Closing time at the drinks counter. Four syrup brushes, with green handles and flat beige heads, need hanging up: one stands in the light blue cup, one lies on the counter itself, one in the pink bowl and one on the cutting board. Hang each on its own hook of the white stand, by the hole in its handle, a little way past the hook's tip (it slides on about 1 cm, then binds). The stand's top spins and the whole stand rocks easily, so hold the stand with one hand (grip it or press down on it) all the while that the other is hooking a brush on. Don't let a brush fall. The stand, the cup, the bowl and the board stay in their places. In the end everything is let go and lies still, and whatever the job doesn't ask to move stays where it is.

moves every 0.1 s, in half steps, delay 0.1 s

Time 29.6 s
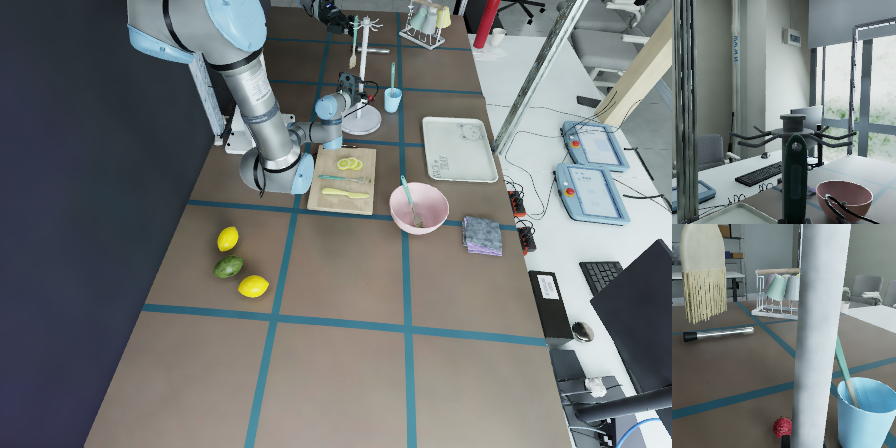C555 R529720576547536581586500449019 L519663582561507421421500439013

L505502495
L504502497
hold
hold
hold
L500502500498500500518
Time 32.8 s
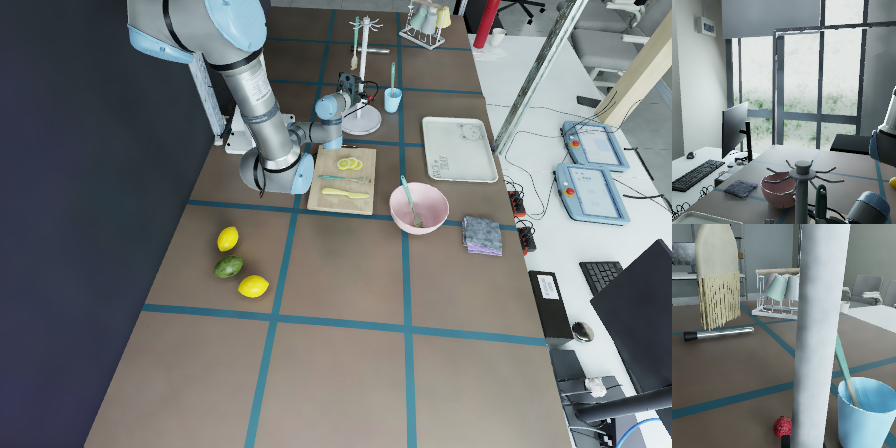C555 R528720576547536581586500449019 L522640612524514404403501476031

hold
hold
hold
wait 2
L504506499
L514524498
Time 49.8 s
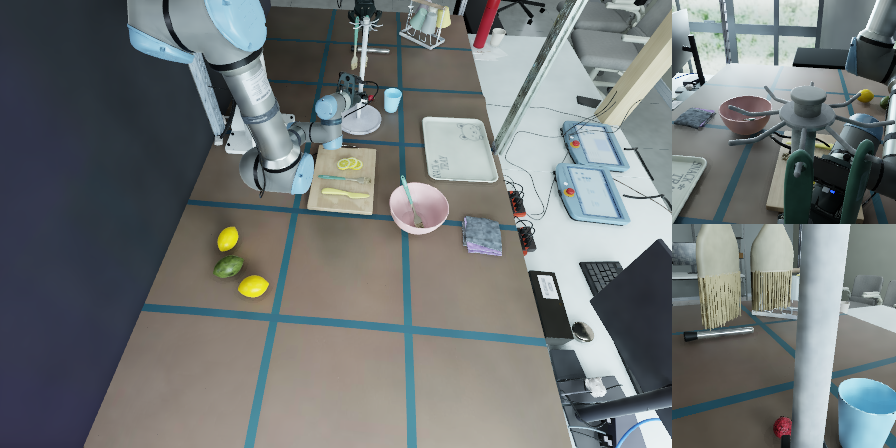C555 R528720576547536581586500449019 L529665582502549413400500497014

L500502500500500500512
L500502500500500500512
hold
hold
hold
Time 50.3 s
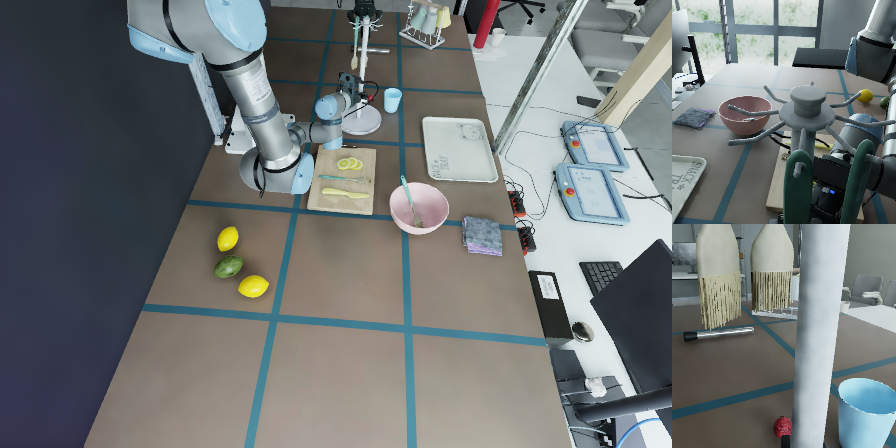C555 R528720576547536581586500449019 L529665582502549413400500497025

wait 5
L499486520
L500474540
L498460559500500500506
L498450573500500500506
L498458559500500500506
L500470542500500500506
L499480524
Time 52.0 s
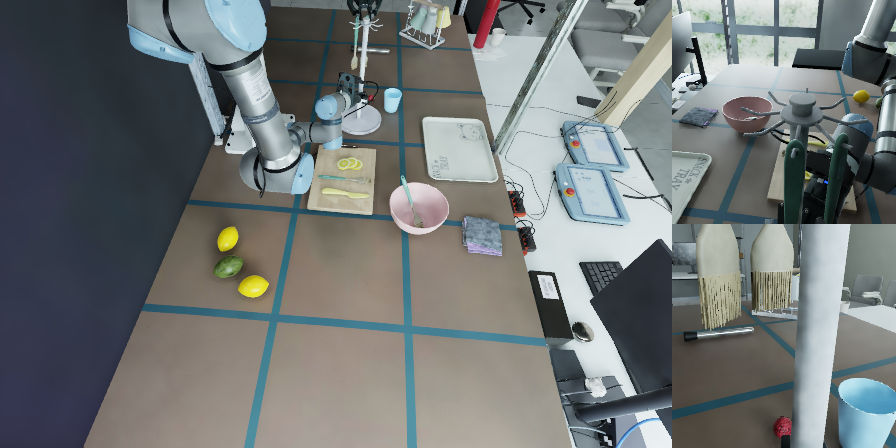C555 R528720576547536581586500449019 L529659592502549413400499497031

hold
hold
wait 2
R500500500498500500529
R500500500498500500529
R500500500498500500529
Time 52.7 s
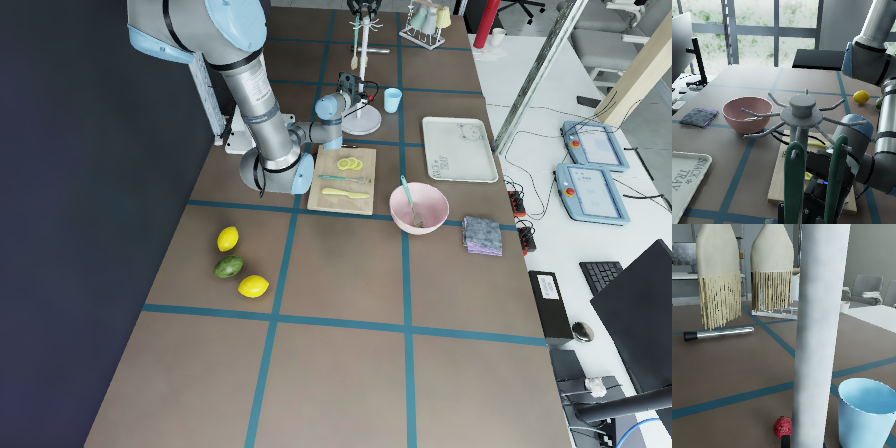C555 R528720576547536581586500449019 L529659592502549413400500497031

R500500500500500500529
R500498502500500500521
R500496502502500500506
R500496502
R500496502
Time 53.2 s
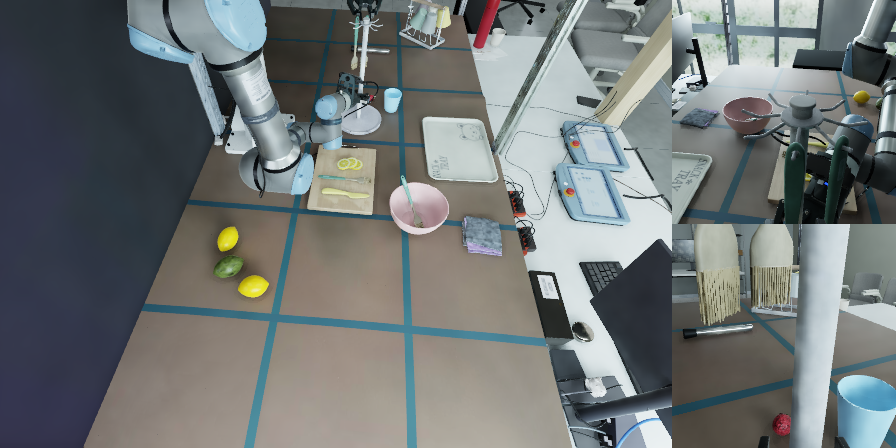C555 R529721575547536580586500449048 L529658592502549413400500497031

hold
hold
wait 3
R489484479
R476468457
R462452435
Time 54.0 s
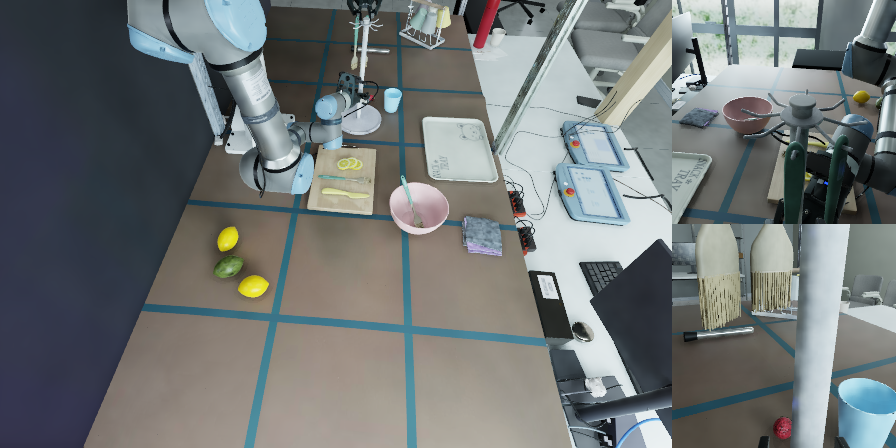C555 R528719575547536581586500449048 L529659592502549413400500497031

R454444420
R473430399490488499500
R497420381482478501500
R519410366474468502500
R536404355468460503500
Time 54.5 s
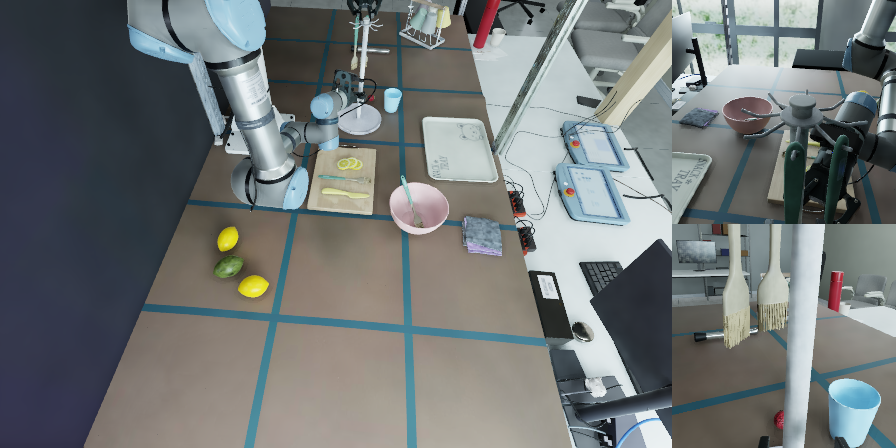C555 R524711563544538581588499453048 L529659592502549413400500497031

R530424387474468502500
R533422382474466502500
R535420380472466502500
R539414367470462502500
R544406356468458503500
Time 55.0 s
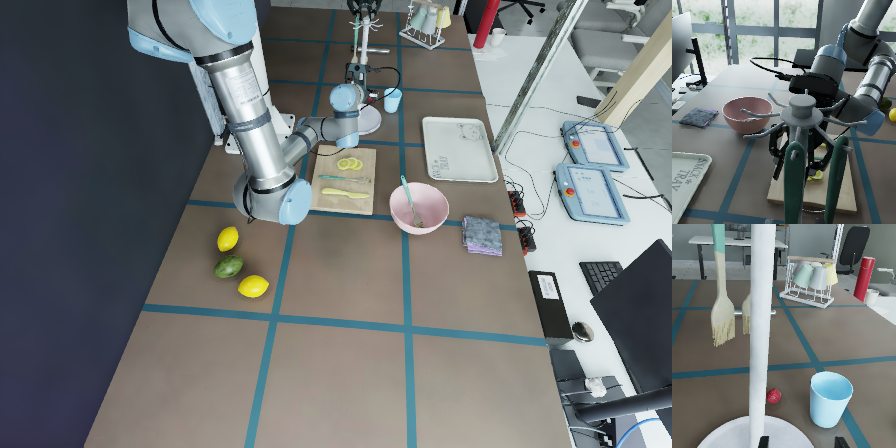C555 R529698545529550582595494470048 L529659592502549413400500497031

R534426386474468502500
R534422384474466502500
R535420380474464502500
R539412367470460502500
R544402358468458503500
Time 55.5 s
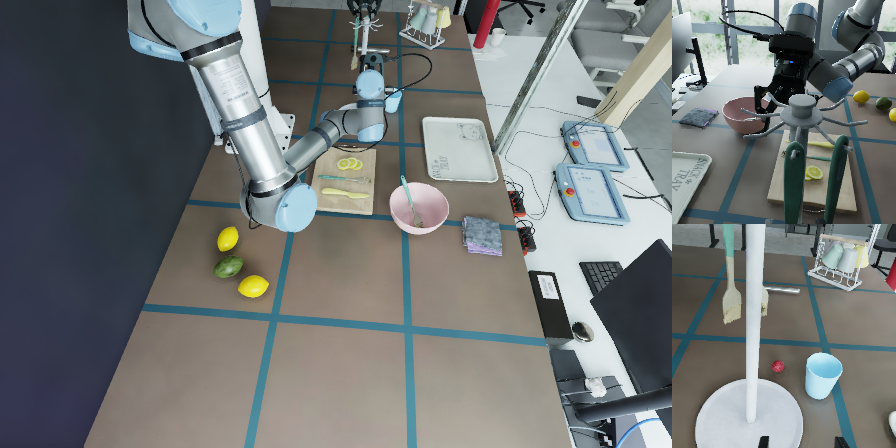C555 R535687527513562577599492490048 L529659592502549413400500497031

R535420390476468501500
R523442422484478502500
R512464456492488501500
R505480477496494501500
R502488488
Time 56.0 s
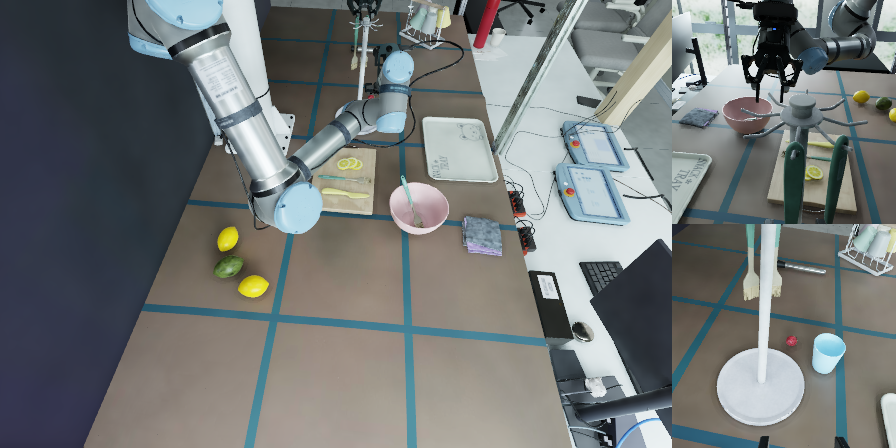C555 R540677512501571571600493506048 L529659592502549413400500497031

R501492494
R499496496
hold
hold
hold
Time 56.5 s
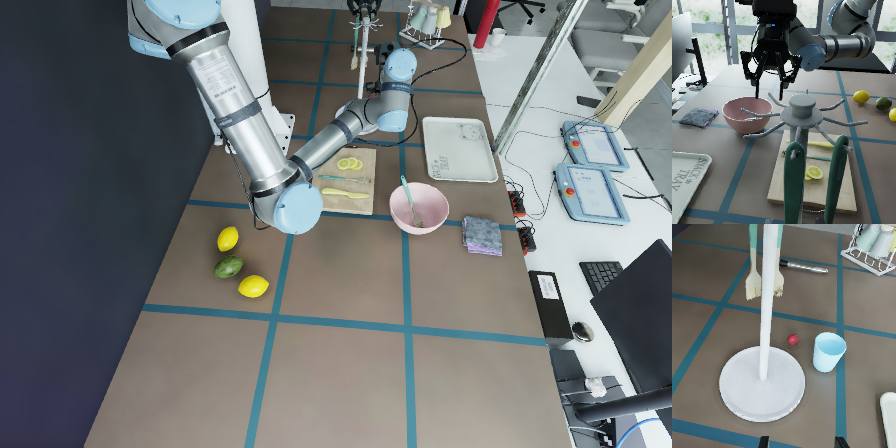C555 R540675511500571570600493507048 L529659592502549413400500497031

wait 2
L501514504498498500500
L498550512496492501500
L490594526492482503500
L480636543492474503500
L470658561492466503500
L464656572492466503500
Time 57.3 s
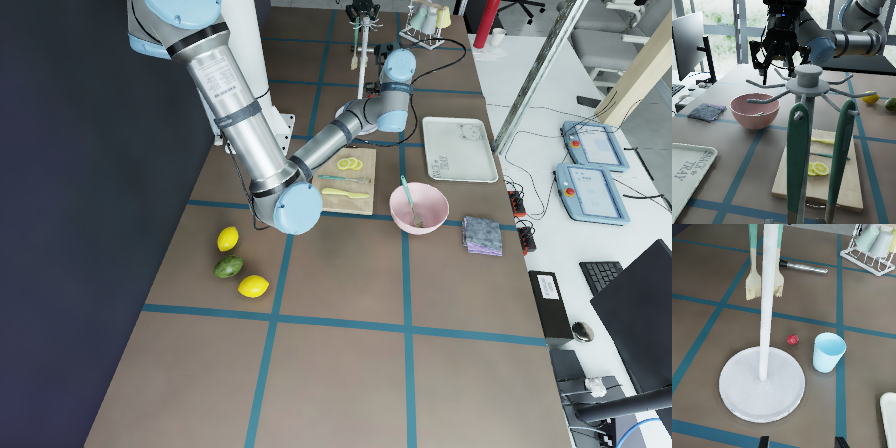C555 R540675511501571570600493506048 L528668595507547412400499491031

L465626568494472503500
L473586550496480501500
L481550533498488500500
L488526518
L493512507
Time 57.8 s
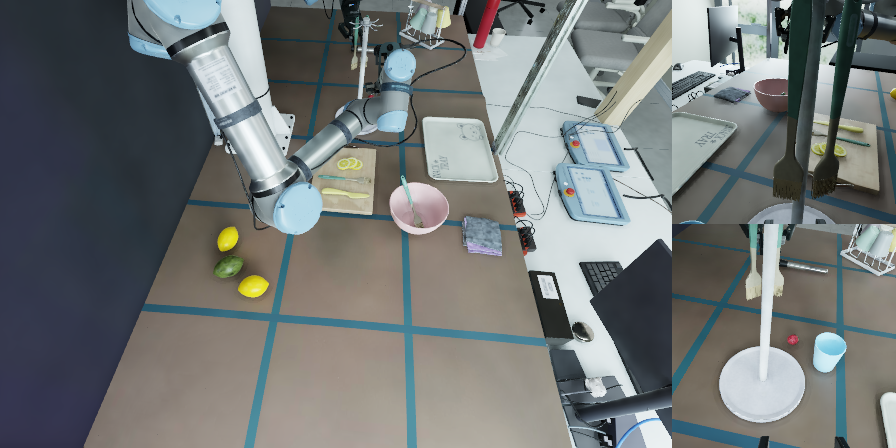C555 R540676511501571570600493506048 L524685603519545413403497478031

L494506503
L496502501
hold
hold
hold
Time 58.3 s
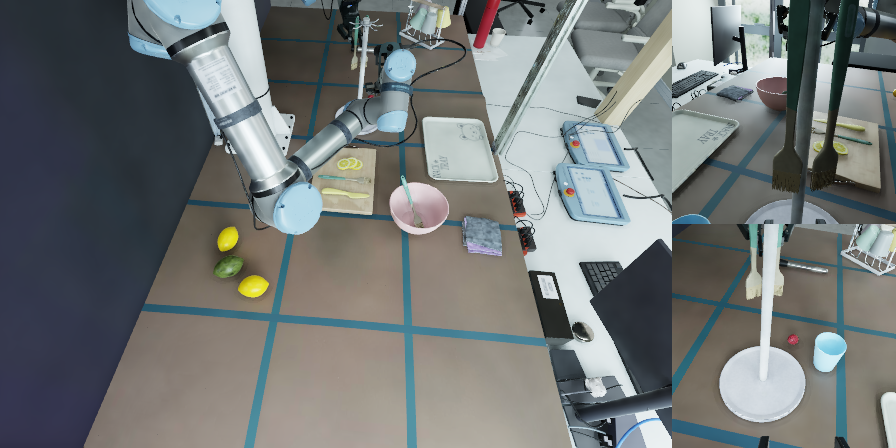C555 R540676511500571570600493507048 L523686604520545413403497477031

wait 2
L505512489500498500500
L513544462500492500500
L517588425502482500500
L517630392504474499500
L504658372506468497500
L490660372508468497500
L481636394506472497500
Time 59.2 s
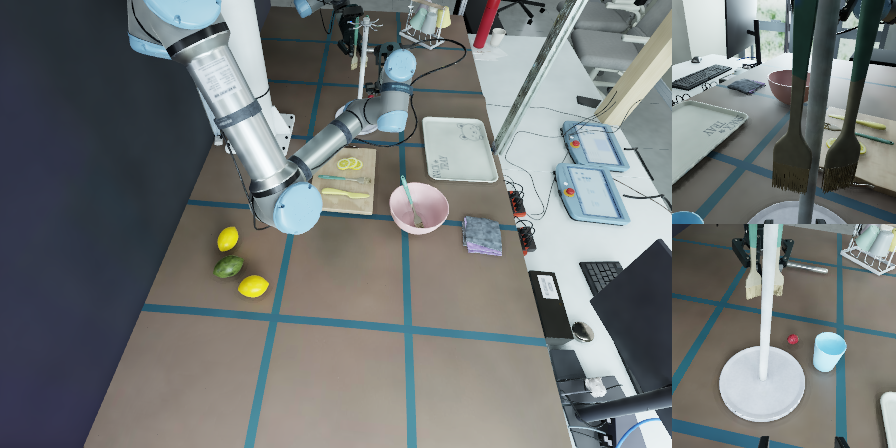C555 R540676511500571570600493506048 L525699592528545415405498468031

L481596428506480497500
L485558456504488497500
L493532477502494500500
L496516488
L499508496
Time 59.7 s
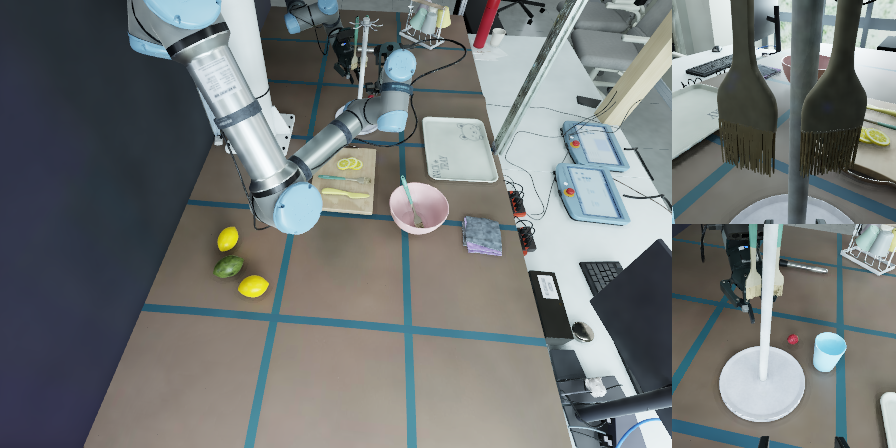C555 R540676511500571570600493506048 L523713582536547419409500459031

L500506498
hold
hold
hold
hold
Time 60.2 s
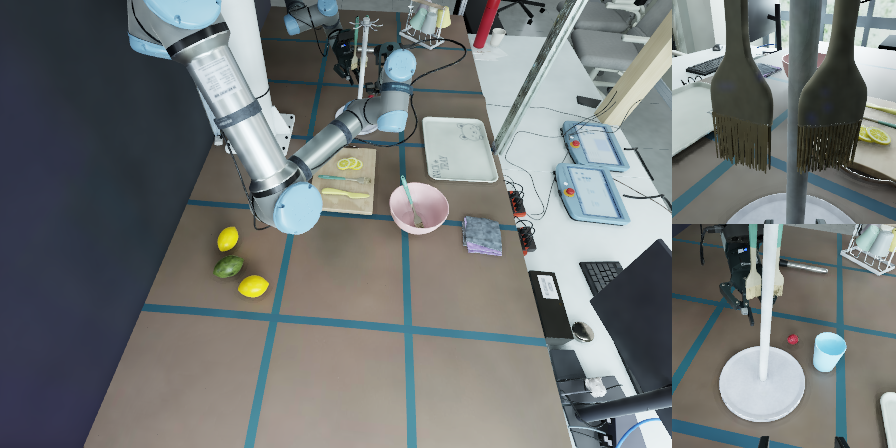C555 R540676511500571570600493506048 L523714581536547420409500458031

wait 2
R504504497498498500500
R514516484496496499500
R529534463490494497500
R549558436485492496500
R565578408479488495500
R579598377475486496500
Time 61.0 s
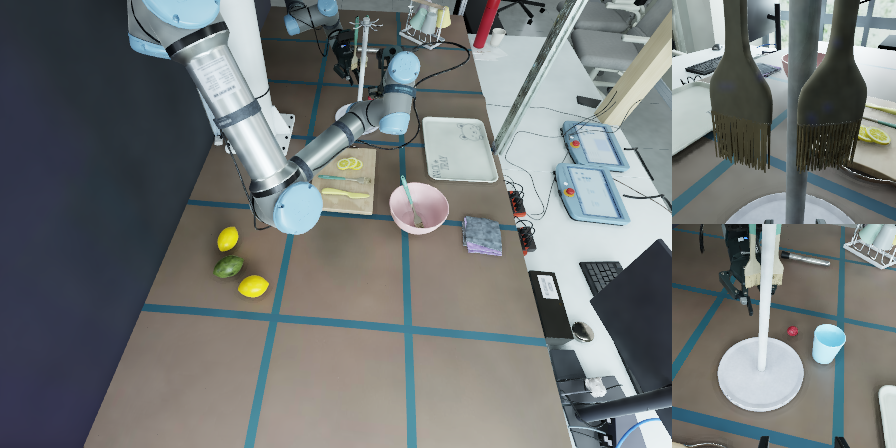C555 R543679508500574568599492509048 L523714581536547420409499459031

R589612350473482498500
R594622325471480498500
R593624303472478502500
R586624287474476504500
R562594331482482505500
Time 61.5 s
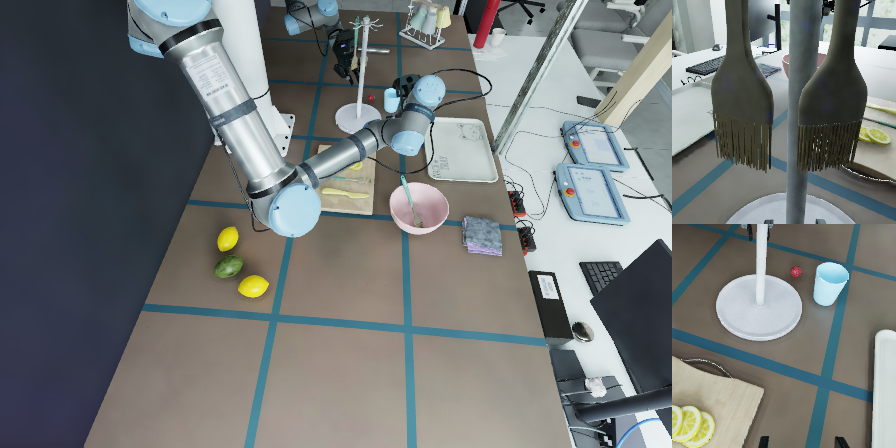C555 R556695486495582557598492520048 L523714581536547420409499459031

R555588324487482506500
R549584321489482506500
R545584306491482507500
R539580298493482509500
R532574303497484508500
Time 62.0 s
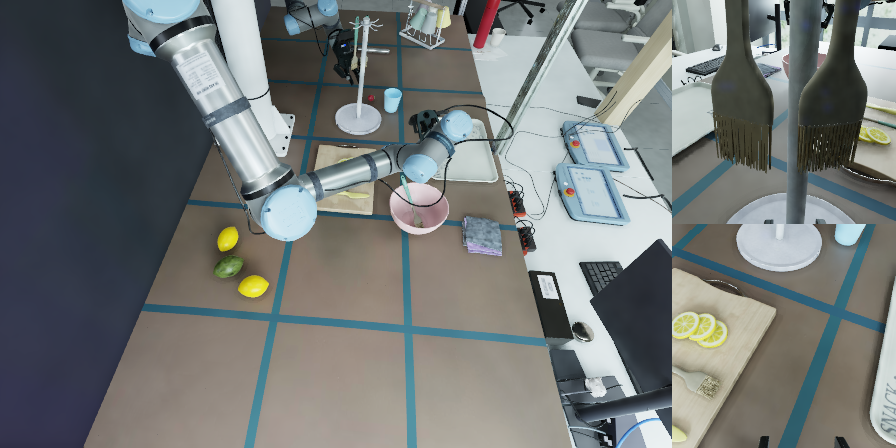C555 R566708459488586549595496530048 L523714581536547420409500459031

R524564317501486508500
R517552340503490506500
R511540369503492506500
R506530402503496504500
R501520435
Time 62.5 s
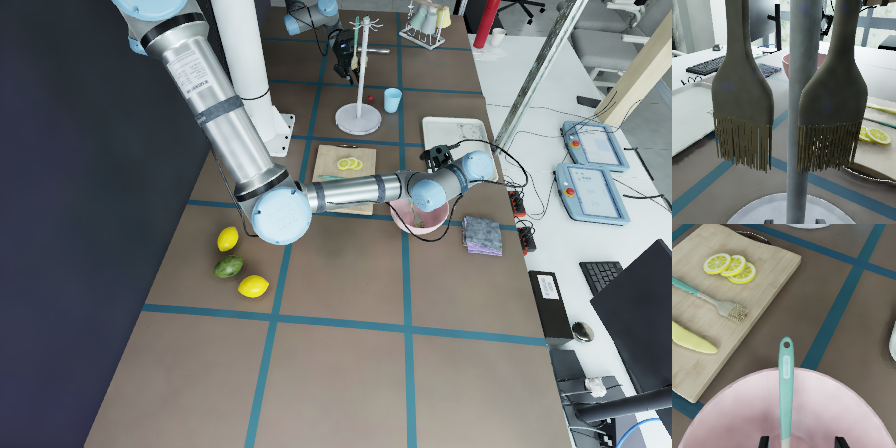C555 R570717434482586548593499537048 L523714581536547420409500459031

R499512462
R499508478
R498504486
R499504490
R497504492
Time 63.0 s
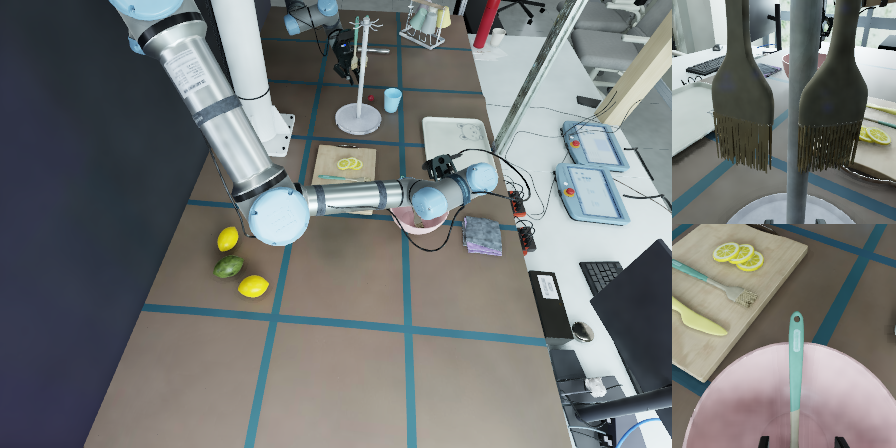C555 R570719428481585548593500538048 L523714581536547420409500459031

R497504494
R497502496
hold
hold
hold
